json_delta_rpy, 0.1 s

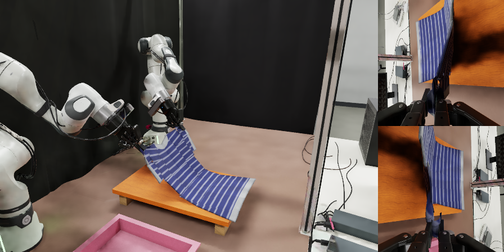R 314 -159 304, 69 21 -69, 71 -1 70, 12. L 338 162 288, 70 -27 -66, -68 7 -73, 13. Camera 948 -1052 768, -40 86 -32, 91 42 0

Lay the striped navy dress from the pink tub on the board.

{"right": {"position": {"x": -6.0, "y": -0.2, "z": -8.5}, "grip": 0.00}, "left": {"position": {"x": -6.9, "y": -0.4, "z": -8.6}, "rotation": {"roll": 0.0, "pitch": 0.2, "yaw": 0.1}, "grip": 0.00}}
